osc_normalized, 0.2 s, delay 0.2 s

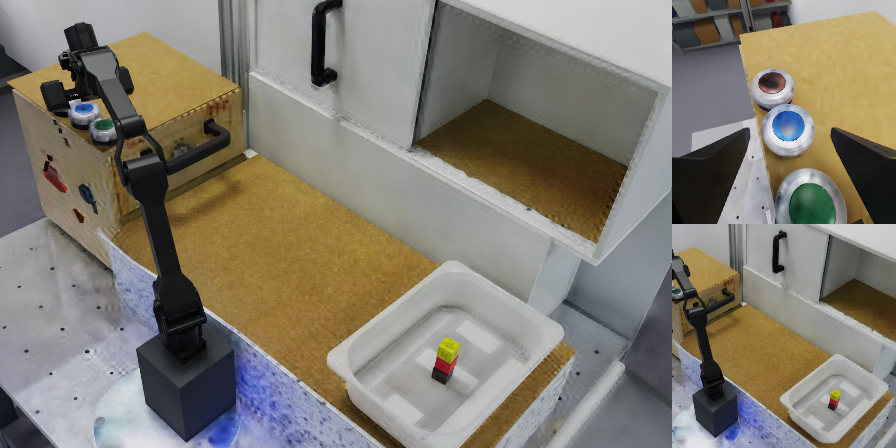R 158 516 295, 21 70 -68, 96 -29 0, 75. Camera -565 -838 1184, 59 48 -65, 67 -74 6

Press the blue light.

[-0.010, -0.023, 0.032, -0.006, 0.001, 0.000, -0.99]
